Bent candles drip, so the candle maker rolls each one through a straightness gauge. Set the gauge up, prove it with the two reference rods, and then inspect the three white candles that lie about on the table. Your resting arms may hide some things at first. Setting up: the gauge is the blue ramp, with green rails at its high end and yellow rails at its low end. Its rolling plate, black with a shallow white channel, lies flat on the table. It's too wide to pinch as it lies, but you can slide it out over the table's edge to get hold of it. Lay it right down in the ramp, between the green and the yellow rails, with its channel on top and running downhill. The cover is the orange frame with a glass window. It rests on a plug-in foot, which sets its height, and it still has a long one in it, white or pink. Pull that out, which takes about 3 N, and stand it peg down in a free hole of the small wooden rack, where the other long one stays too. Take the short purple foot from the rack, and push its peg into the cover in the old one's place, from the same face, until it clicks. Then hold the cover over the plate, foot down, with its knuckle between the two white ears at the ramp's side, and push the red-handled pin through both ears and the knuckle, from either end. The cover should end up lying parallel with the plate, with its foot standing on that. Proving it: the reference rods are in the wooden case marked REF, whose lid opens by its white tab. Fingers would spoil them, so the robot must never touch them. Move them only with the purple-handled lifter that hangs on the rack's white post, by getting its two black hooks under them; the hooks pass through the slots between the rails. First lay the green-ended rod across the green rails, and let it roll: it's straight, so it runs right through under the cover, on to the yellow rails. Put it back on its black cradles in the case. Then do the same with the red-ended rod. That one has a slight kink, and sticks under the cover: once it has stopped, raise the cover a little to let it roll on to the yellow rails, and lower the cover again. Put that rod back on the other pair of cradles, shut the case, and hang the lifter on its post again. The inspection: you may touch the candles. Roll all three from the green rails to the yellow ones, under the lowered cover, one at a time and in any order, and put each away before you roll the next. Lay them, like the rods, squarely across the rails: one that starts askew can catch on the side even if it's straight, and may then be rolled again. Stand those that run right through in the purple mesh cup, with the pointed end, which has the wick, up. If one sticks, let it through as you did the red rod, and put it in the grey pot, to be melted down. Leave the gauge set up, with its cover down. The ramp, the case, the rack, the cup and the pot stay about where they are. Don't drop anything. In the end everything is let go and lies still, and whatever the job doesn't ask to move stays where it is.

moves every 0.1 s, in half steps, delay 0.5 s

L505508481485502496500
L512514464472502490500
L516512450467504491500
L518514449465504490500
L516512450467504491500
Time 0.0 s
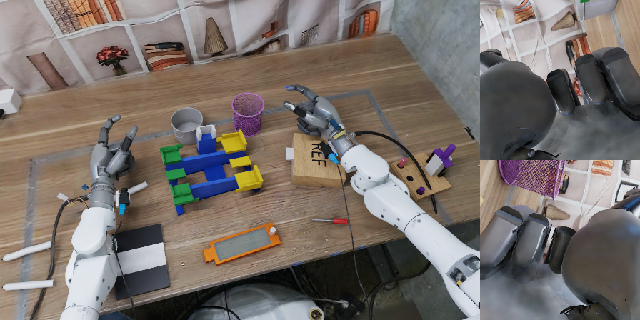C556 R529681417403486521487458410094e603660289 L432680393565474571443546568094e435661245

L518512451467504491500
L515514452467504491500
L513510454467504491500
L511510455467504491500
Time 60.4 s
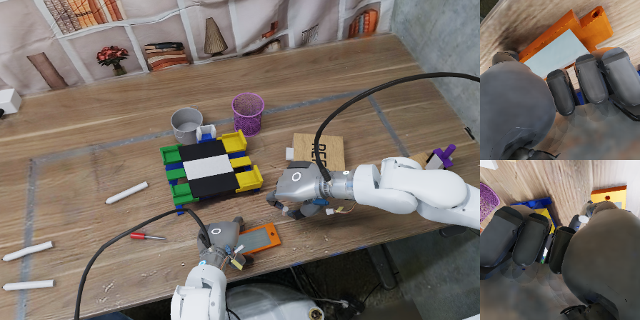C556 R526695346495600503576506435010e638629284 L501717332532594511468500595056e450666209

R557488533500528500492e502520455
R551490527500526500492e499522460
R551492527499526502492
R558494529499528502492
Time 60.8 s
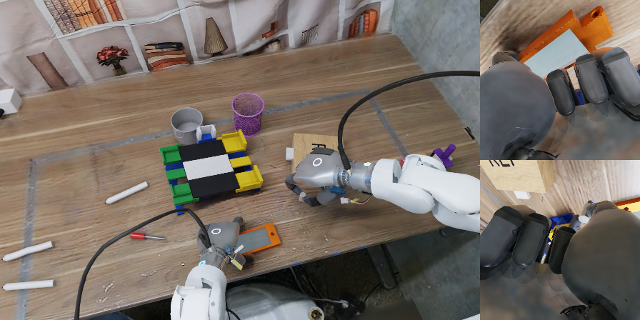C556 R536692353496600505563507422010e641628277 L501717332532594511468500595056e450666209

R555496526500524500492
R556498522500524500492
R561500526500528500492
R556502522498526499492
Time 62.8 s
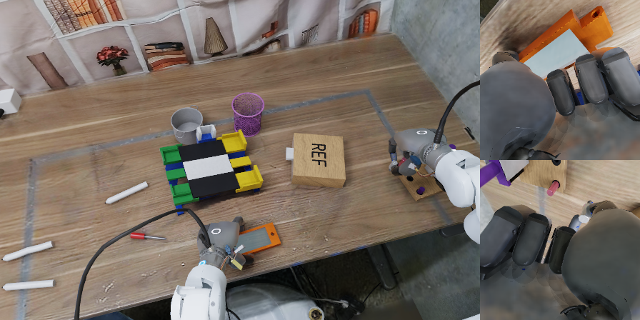C556 R593693375501600506479506402010e639637256 L501717332532594511468500595056e450666209

R522510504498508499492
R512514501500504500492
R508520502500504500492
R508524500
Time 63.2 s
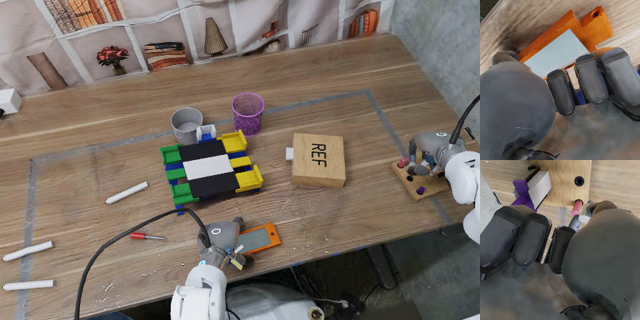C556 R607697377502600505461505408010e638639256 L501717332532594511468500595056e450666209

R506520502
R506518500500502500492
R504518499
R506518502500504500492
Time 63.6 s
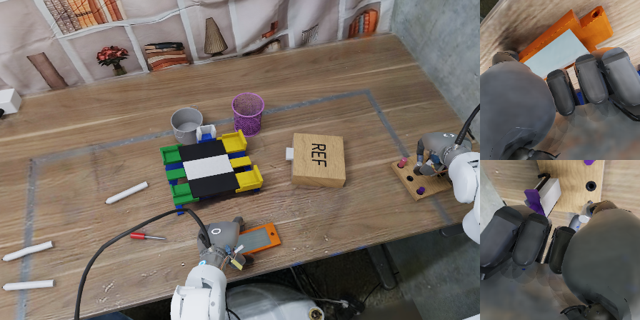C556 R611699377502600505455506411010e637640256 L501717332532594511468500595056e450666209

R506516502
R502510501
R502504501
hold
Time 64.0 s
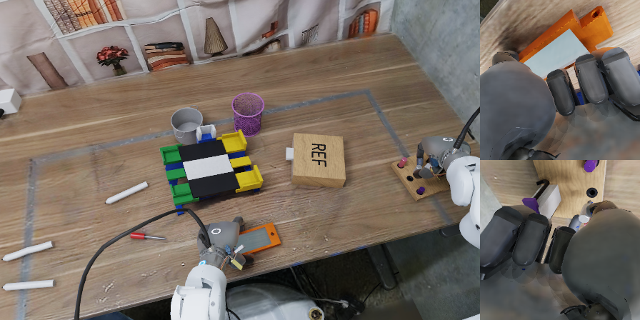C556 R612702377502600505454505411010e636641256 L501717332532594511468500595056e450666209

hold
R501510502
R500518506
R497520503
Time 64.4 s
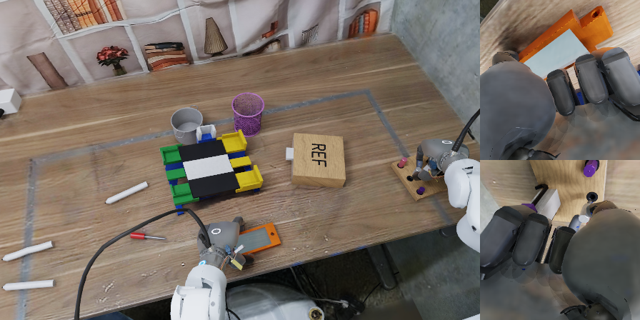C556 R613705377502600505453505412010e636642256 L501717332532594511468500595056e450666209

R498510501
R498504501
R499508502
R500514500
R501518498
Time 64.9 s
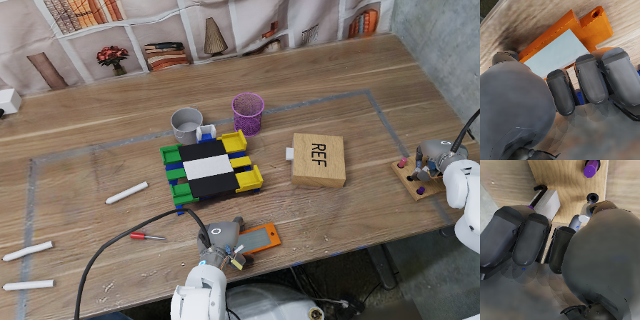C556 R613706378502600505452505412010e635643257 L501717332532594511468500595056e450666209

R498518499
R498510499
R500504500
hold
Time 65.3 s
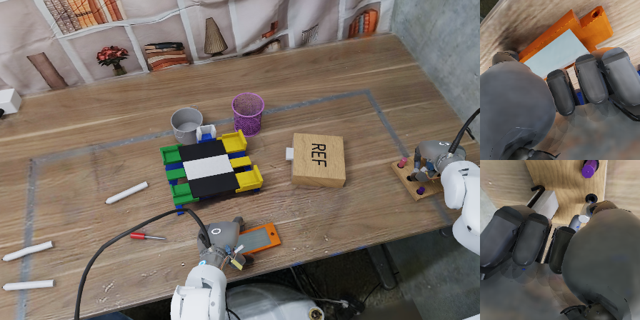C556 R613708379502600505453506412010e635644257 L501717332532594511468500595056e450666209

hold
R500504500
R500508500
R500506500500500500520
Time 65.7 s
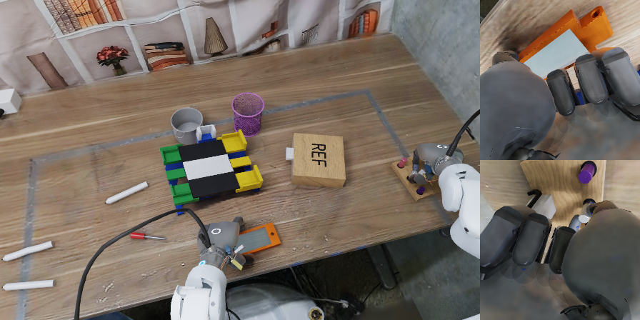C556 R613710378502600505453505412010e634645257 L501717332532594511468500595056e450666209

R500504500498500499520
R500502500498500499514
hold
hold
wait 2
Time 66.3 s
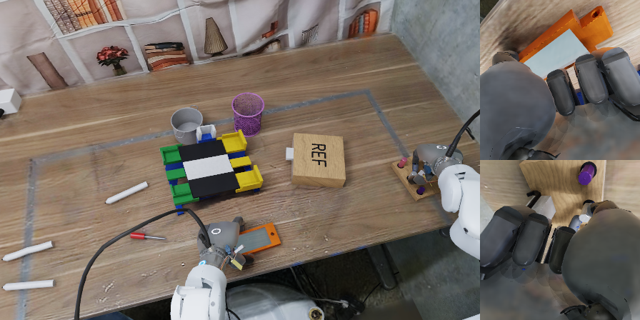C556 R613711378502600505453505412018e634645257 L501717332532594511468500595056e450666209

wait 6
R500466500500500500505
R500432500500500500505
R498444506
R499478502
R506500479500508500500
R511500468500514500500
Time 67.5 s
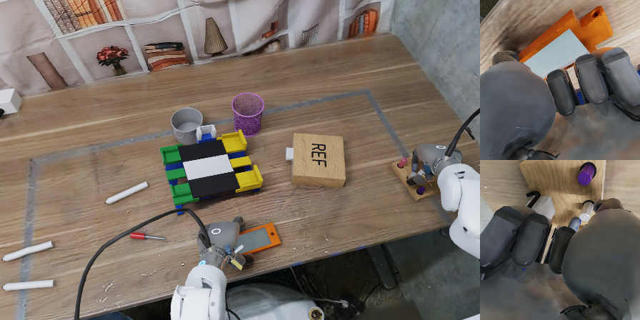C556 R613710378503600503452504412027e634644258 L501717332532594511468500595056e450666209

R506504464499514502500
R501504475499508502500
R499502481499506502500
R503500482500508500500
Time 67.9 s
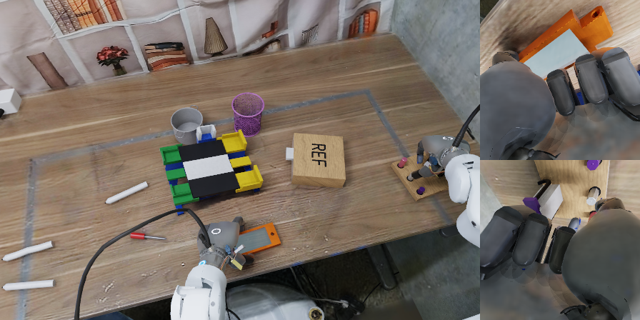C556 R614702378503600504451506413030e636642258 L501717332532594511468500595056e450666209

R501502482500508500500
R499502481499506502500
R499502481499506502500
R502500484499508502500
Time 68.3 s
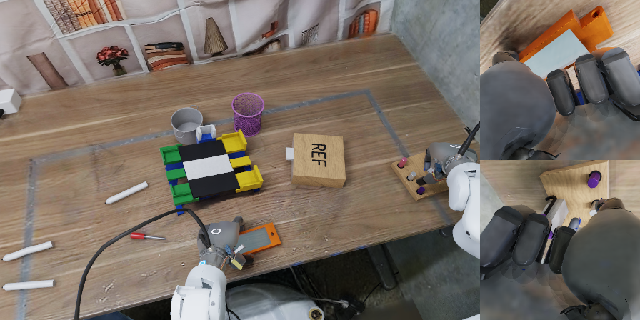C556 R616702373503600504444506417030e635643255 L501717332532594511468500595056e450666209

R500500485499506502500
R498500491
R497502497
hold
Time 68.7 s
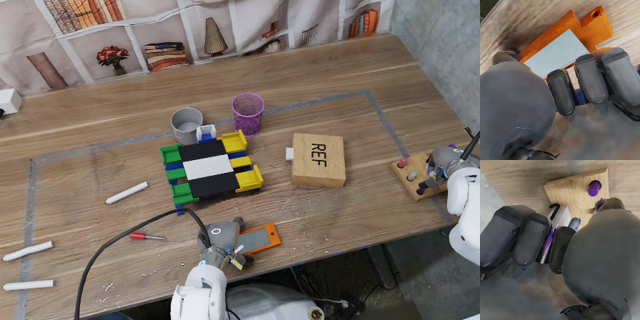C556 R617702370504600504440506421030e635643254 L501717332532594511468500595056e450666209

hold
hold
hold
R498516499
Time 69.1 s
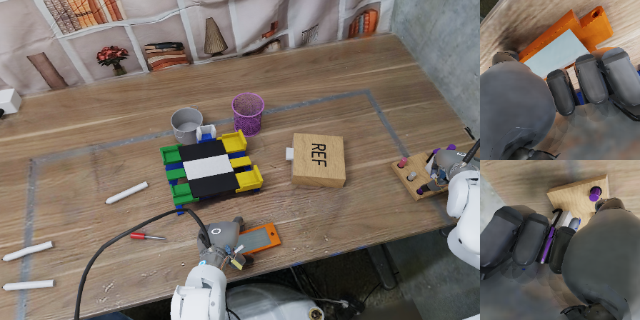C556 R617702368503600504437505423030e635643253 L501717332532594511468500595056e450666209

R498530499
R499528498
R499522498
R500520500
R498522499
R500518500
R500516500
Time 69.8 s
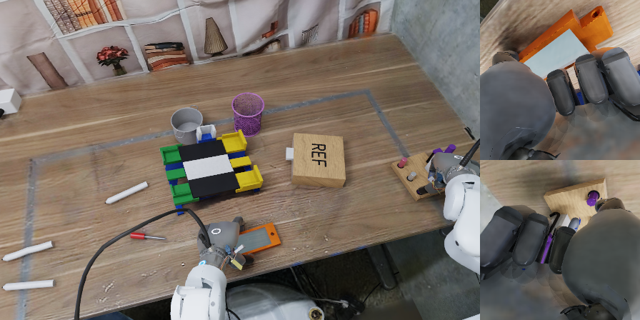C556 R617706368503600504437505423030e634645253 L501717332532594511468500595056e450666209

R500516500
R498516499
R498514499
R498508499500500500469
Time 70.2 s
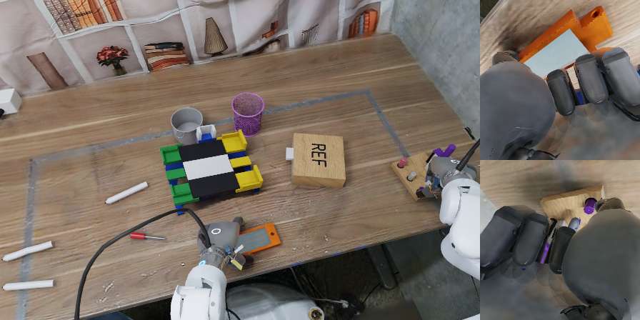C556 R617709368503600504437505423030e633646252 L501717332532594511468500595056e450666209

R500504500500500500469
R500500500500500500492
R500500500500500500493
R500500500500500500493
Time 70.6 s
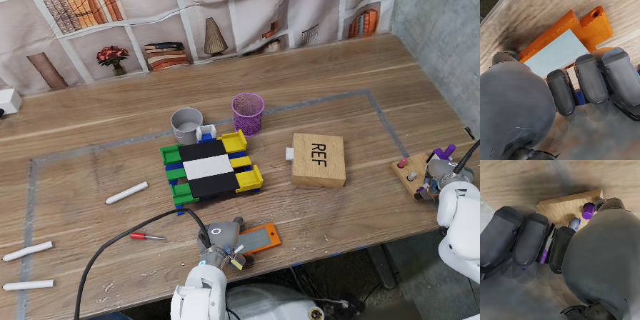C556 R617712368503600504437505423030e632647252 L501717332532594511468500595056e450666209

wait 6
R500490500
R500478500
R499464502
R502458501
R501434502
R499414502
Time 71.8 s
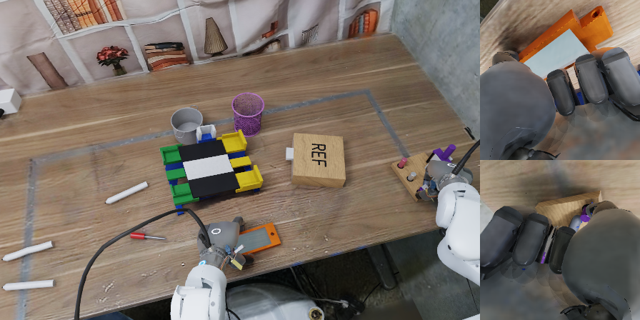C556 R617713368503600504437505423010e631647252 L501717332532594511468500595056e450666209

R470434502502490499493
R441470496502480499493
R433494487498478499493
R431502487498476499493
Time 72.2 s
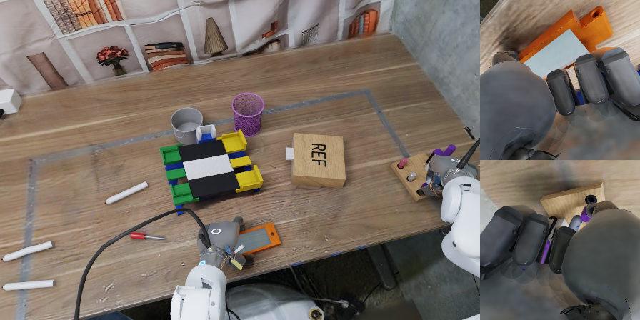C556 R617706367503600503436504423010e634645253 L501717332532594511468500595056e450666209

R429504488498476499493
R425508487498476499493
R452504493500484500493
R452502493500484500493
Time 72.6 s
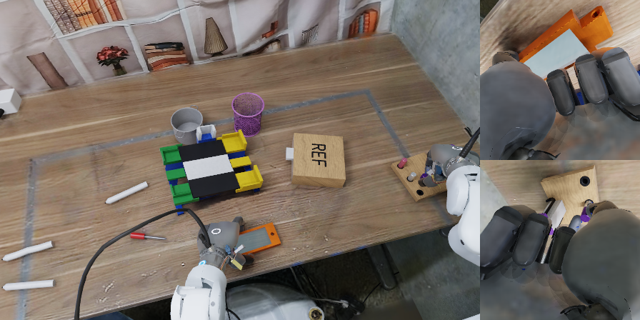C556 R611696368503600505441505419010e637641254 L501717332532594511468500595056e450666209

R437504488500478500493
R423504487500474500493
R453502491500486500493
R453500491500486500493
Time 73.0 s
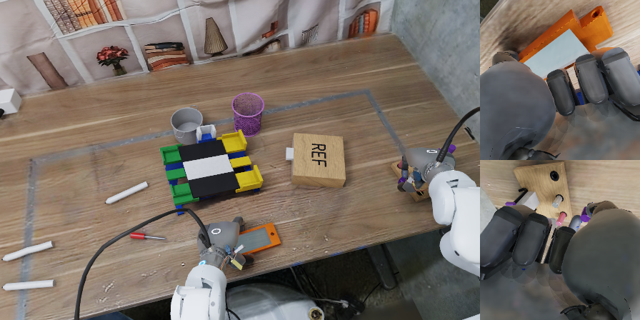C556 R597697365503600504456505410010e637640255 L501717332532594511468500595056e450666209

R437502487500478500493
R424504483500474500493
R453502489500484500493
R453500489500484500493
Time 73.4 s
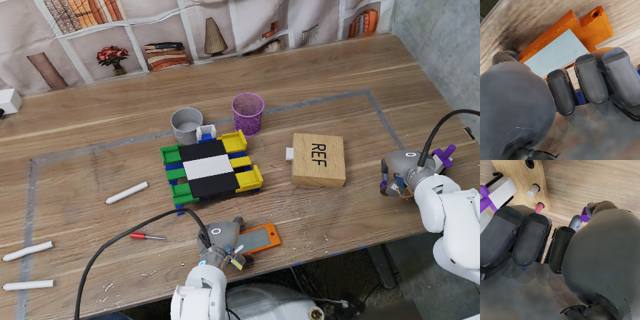C556 R585698363502600504468504405010e638640257 L501717332532594511468500595056e450666209

R440500485500480500493
R427502479500476500493
R454500487500484500493
R452500486501484502493
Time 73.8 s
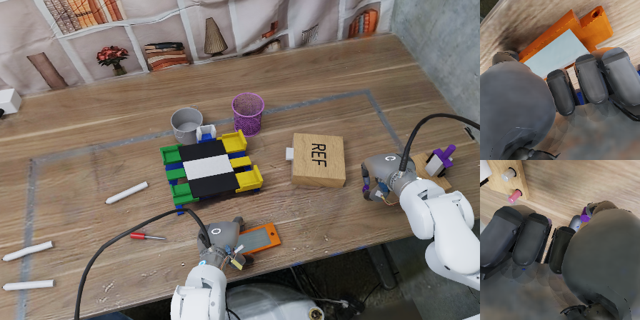C556 R574699361502600504481504402010e637640259 L501717332532594511468500595056e450666209

R439500481502480501493
R427502473500476500493
R452500485499484502493
R455500483499484502493
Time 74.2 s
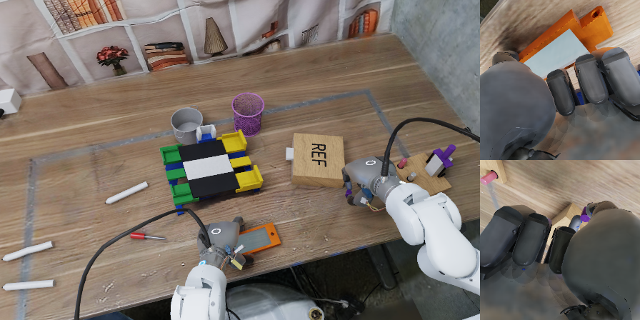C556 R564699358502600504493504400010e637641261 L501717332532594511468500595056e450666209

R444502478500478500493
R431502472500474500493
R456498486502484501493
R455498483502484501493
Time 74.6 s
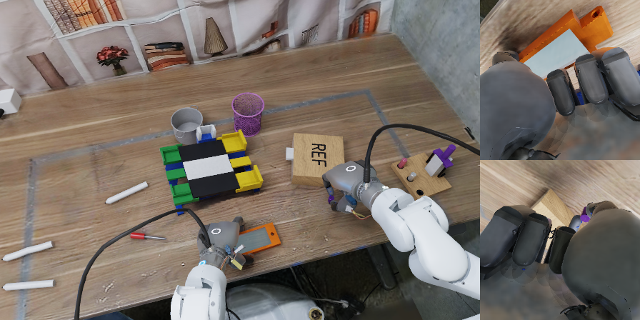C556 R553700354500600504506504400010e636642264 L501717332532594511468500595056e450666209

R441500473502480501493
R431502466499476502493
R456500479499484502493
R459500482500484500493
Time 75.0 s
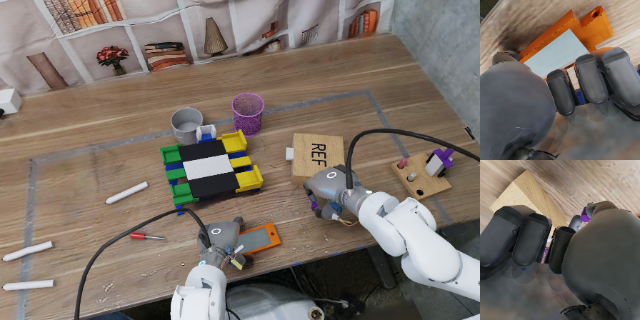C556 R543700350500600504519504402010e635643266 L501717332532594511468500595056e450666209

R450502478500482500493
R451502476499482502493
R459502482500486500493
R474502489502490501493
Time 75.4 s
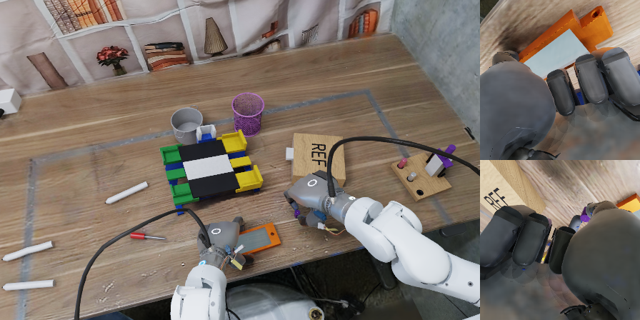C556 R532701345499600504532505405010e632645269 L501717332532594511468500595056e450666209

R483510493
R493520496
R495522496498498499493
R495518496
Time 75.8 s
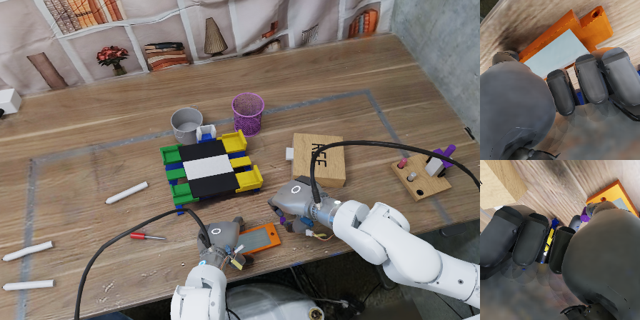C556 R523701341498600504543505410010e630647271 L501717332532594511468500595056e450666209

R496516499
R497516497500498500493
R497514497
R497512497
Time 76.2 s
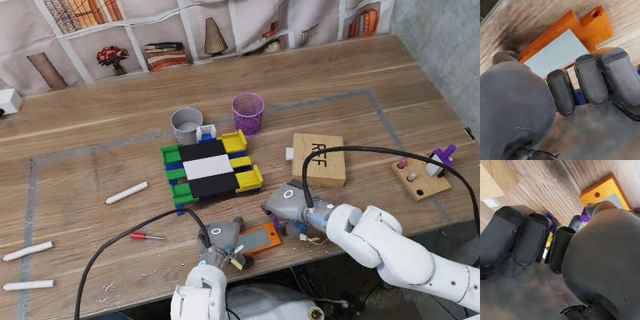C556 R520703339497600505546505411010e628649272 L501717332532594511468500595056e450666209

R499508498
hold
hold
hold
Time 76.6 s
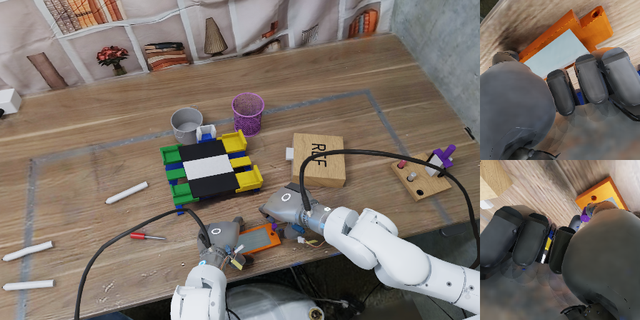C556 R519706339497600504547505412010e628650271 L501717332532594511468500595056e450666209

R499510498
R497518497502500501493
R499520496
R500518494
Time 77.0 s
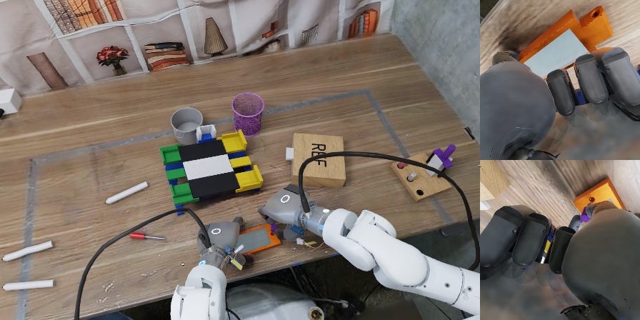C556 R519707339497600504547505412010e627650271 L501717332532594511468500595056e450666209

R501516498
R501516498
R501514498
R501514498
R501516496
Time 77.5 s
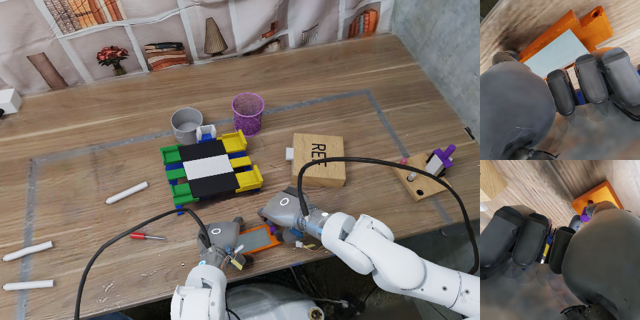C556 R519710339497600505547506412010e627651270 L501717332532594511468500595056e450666209

R501518496
R501512496
R504510495
R504510495
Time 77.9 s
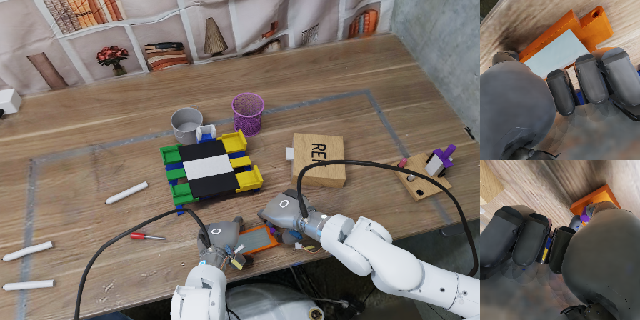C556 R519712339497600506547506412010e627651270 L501717332532594511468500595056e450666209

R504510495
R504510495
R504510495
R504510495
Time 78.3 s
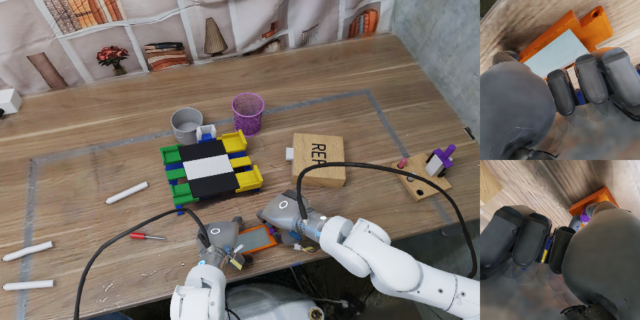C556 R518713339496600506547507412010e626652269 L501717332532594511467500595056e450666209

R504510495
R504510495
R504510495
R504510495
R504510495
R504510495
R504510495
R504510495
R504506495
R504502495
R504504495498500499523
R501504496498500499523
R501504496498500499515
L488500505
L488500505
L489500503
L489500503
L489500503
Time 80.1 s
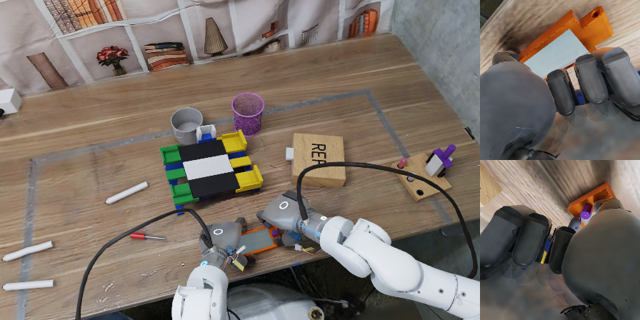C556 R519714339497600505547506412027e626651269 L503717332533594510469500595056e450666209

L489500503
R501474498 L489500503
R501446498 L491500504
R505424526503500503507 L495500503
R513422551505500504507
R521422572506502500507
R522424577506502500505
R512448553506500502500
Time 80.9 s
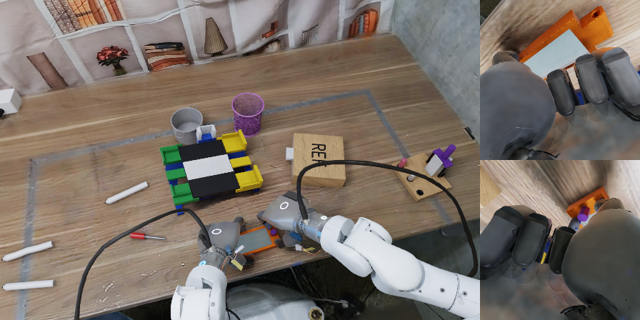C556 R519712338498600503547504412028e627651270 L502717332532594511468500595056e450666209

R505474528506500500500
R502492509
R501496504
R499496504
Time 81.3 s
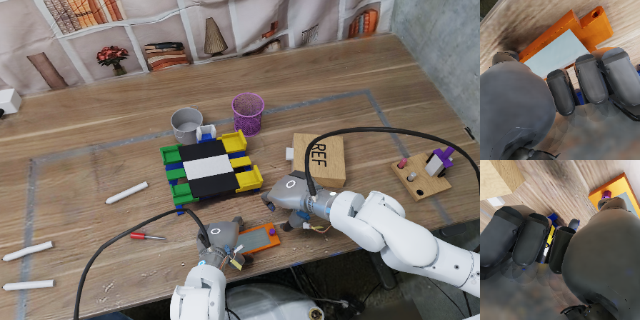C556 R522699345497600502547503412037e629647275 L501717332532594511468500595056e450666209

R499496504
R499496504
R499496504
R499496504
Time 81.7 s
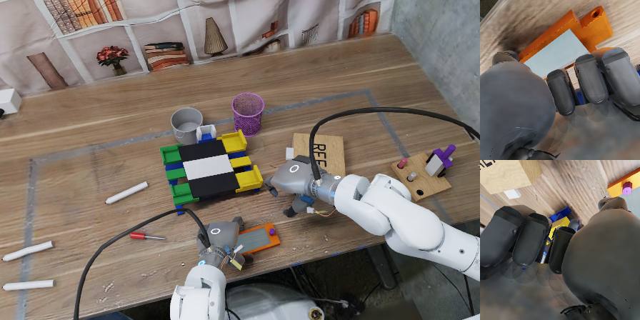C556 R523695350497600505547505412038e630645278 L501717332532594511468500595056e450666209

R499496504
R499496502
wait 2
L499460498
L495422495
L471402486508498492490
L449408469510498486490
L431424451508496488490
L430424447510496488490
L428426445509498490490
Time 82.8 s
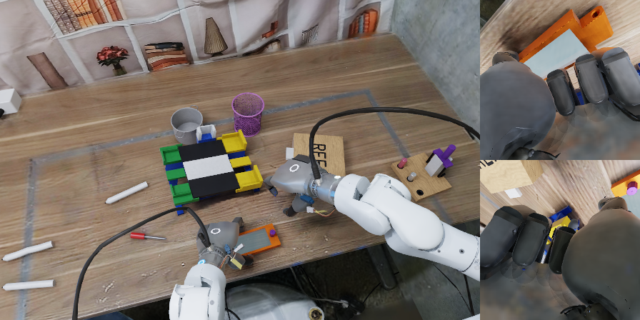C556 R523694350497600505547506412038e630645278 L501713331532594509468502595056e449665208

L427430442507498490490
L429426443508496488490
L433424444508494486490
L462416452511492482490
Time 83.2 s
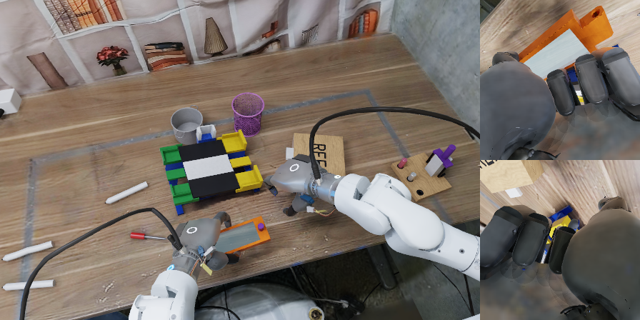C556 R523694350497600505547506412038e630645278 L492695325541590515467499594056e440657198

L486410463515488477490
L534416483516488473490
L564430501513486475490
L580444512513490477490
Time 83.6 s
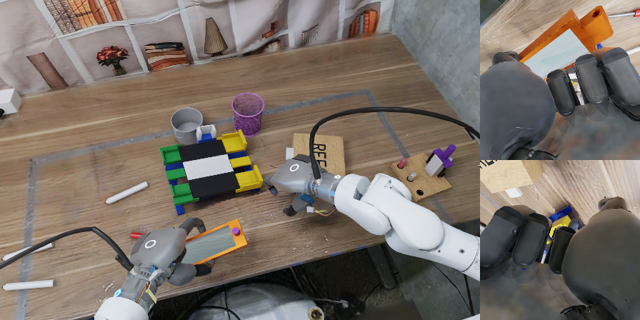C556 R523694350497600505547506412038e630645278 L480679315551583522466496594056e436643181

L576454517512492480490
L571462520509492482490
L548470514508496488490
L538472527511496484490
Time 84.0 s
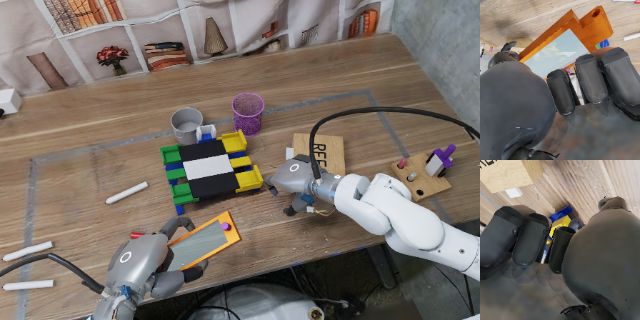C556 R523694350497600505547506412038e630645278 L480662310561572534458493590056e445635168

L536474548512492480490
L542474551512492480490
L522478560514492481490
L501486571514492479490
